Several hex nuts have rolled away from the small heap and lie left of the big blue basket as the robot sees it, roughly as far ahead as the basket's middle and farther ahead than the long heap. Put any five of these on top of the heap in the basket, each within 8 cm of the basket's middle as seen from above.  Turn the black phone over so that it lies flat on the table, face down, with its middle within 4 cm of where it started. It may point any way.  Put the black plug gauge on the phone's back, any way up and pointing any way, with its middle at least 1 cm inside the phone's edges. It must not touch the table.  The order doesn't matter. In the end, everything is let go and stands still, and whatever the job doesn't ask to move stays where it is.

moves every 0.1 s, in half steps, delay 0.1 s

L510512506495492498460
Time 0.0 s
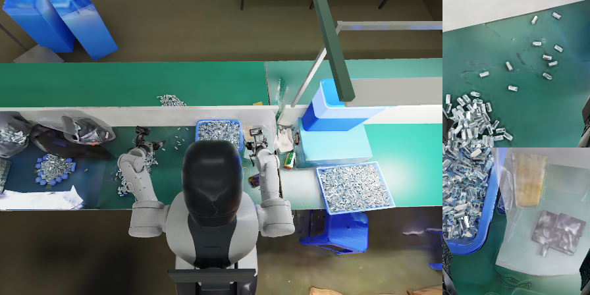C568 R546785378484559579598502518121e561779255 L402779376520558579597498477121e418775261

L517526512490484498460
L536538518485480496460
L540546523482476495460
L546548526482474495460e536500523
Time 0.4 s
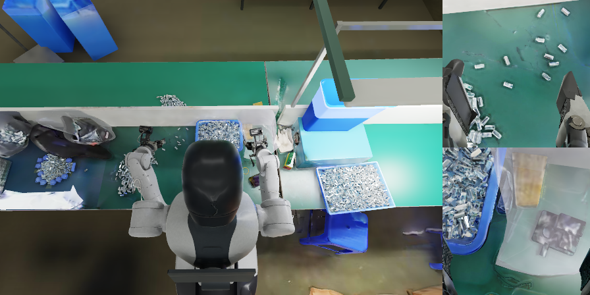C568 R546785378484559579598502518121e561779255 L404786379509565576600495492070e423775263

L546548524481474494460e533498526
L547548523481476494475
L546548526482474495489
L548550525480474496500
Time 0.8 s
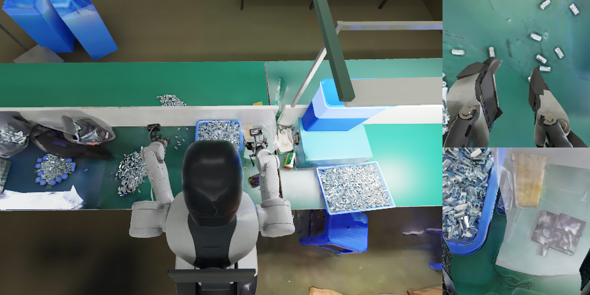C568 R546785378484559579598502518121e561779255 L412796384496575566599492515023e431775269

L548550525479474495500
L546548526481474494500
L544548525481474494500e519484551
L544548525479474495500e511482555
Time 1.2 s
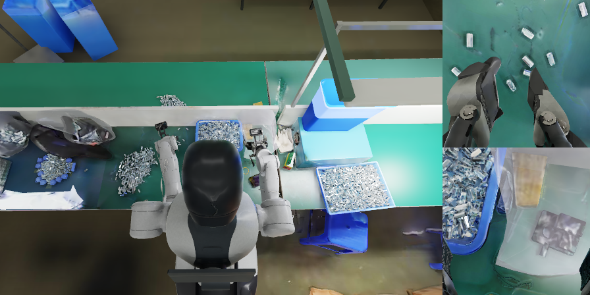C568 R546785378484559579598502518121e561779255 L420807388486584553593492537022e439772279

L538544523481476498500
L529526517490486498500
L525522514492490497500
L518524513490484498500e497484535
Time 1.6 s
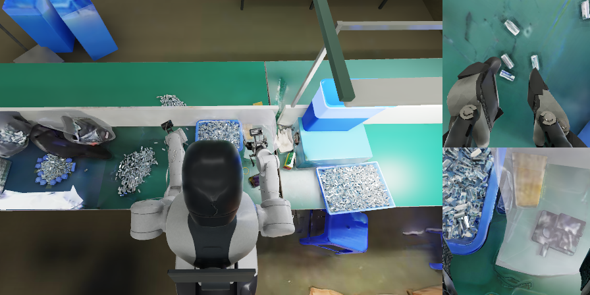C568 R546785378484559579598502518121e561779255 L426815392481589541586495551022e442768288

L521524512490486498500e493484535
L514518511493492499500
L508512507495494498500
L508508507496494500500
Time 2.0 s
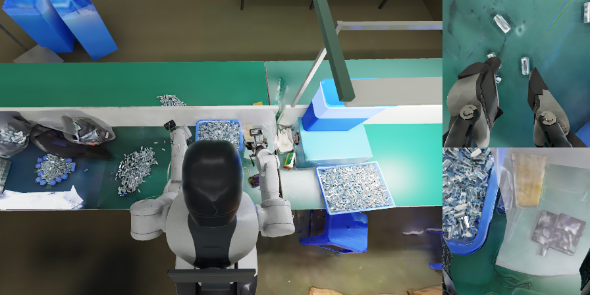C568 R546785378484559579598502518121e561779255 L429820394479592533581497559022e442765294

L510510506496494500500
L510510506497494499500
L507510505496494497500
L509510505495494498500e495490518
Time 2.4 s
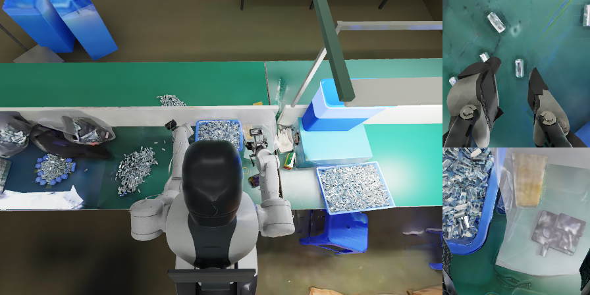C568 R546785378484559579598502518121e561779255 L431822395478593529578499563022e443763297

L507508505496496500500
L500502504
hold
hold
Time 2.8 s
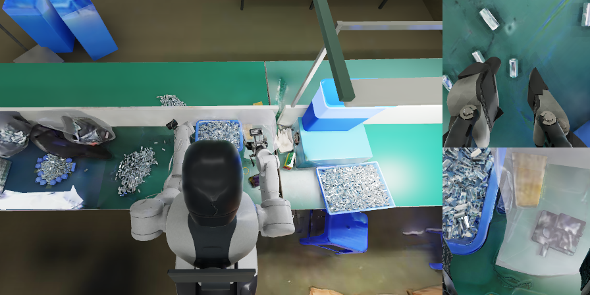C568 R546785378484559579598502518121e561779255 L432823396478594527576500564022e442762299

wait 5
L500512500
L500522500
L499524498
L499520498
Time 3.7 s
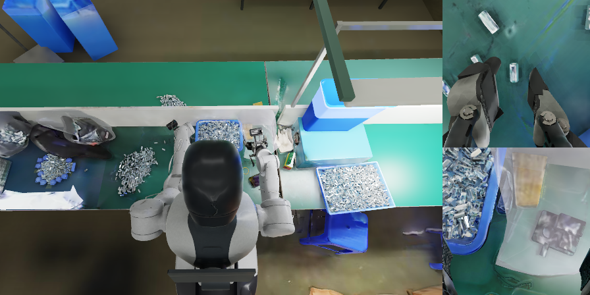C568 R546785378484559579598502518121e561779255 L432826396477594527576500564022e442762300

L502516499
L502516499
L502512499
L502510499
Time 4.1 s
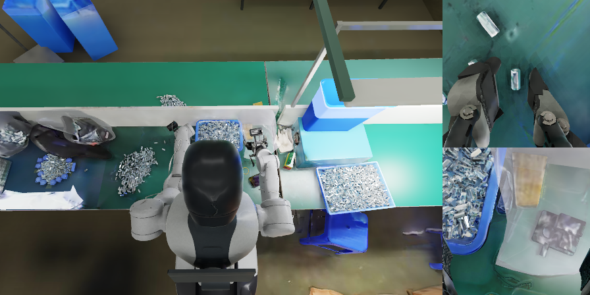C568 R546785378484559579598502518121e561779255 L432829396477594527576500565022e442762300

L503510501
L504508498
L504502498
hold
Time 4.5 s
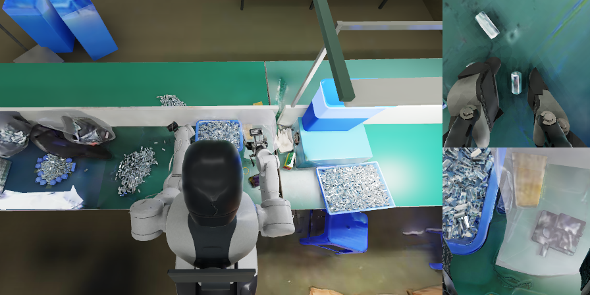C568 R546785378484559579598502518121e561779255 L431831396477594527576500565022e442762300

hold
hold
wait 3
L500502500500498500478
L500502500500498500478
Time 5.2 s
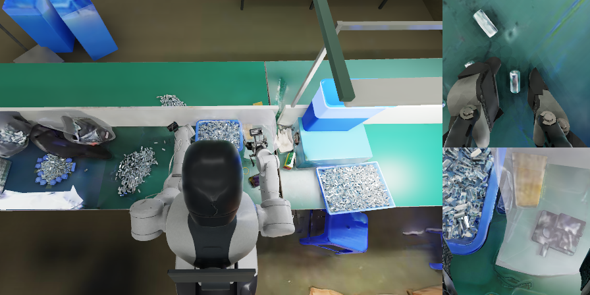C568 R546785378484559579598502518121e561779255 L432831396477594527576500565016e442762300

L500500500500500500490
L501500502500500500493
L501500502502500499493
L500500500502500499493
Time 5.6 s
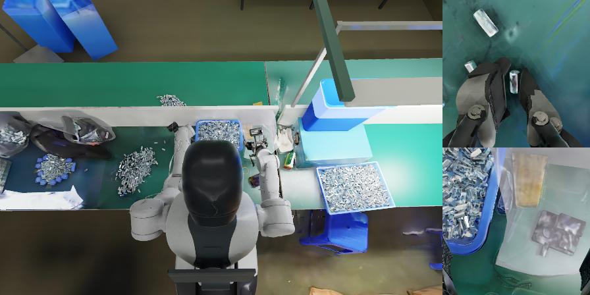C568 R546785378484559579598502518121e561779255 L432831396477594527576500565008e442762300

hold
hold
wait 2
L501480502
L501462502
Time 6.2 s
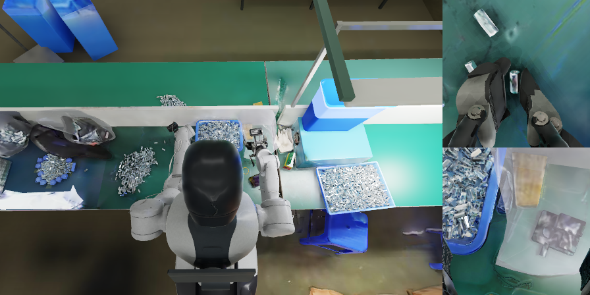C568 R546785378484559579598502518121e561779255 L432830396478594527576499565008e442762299

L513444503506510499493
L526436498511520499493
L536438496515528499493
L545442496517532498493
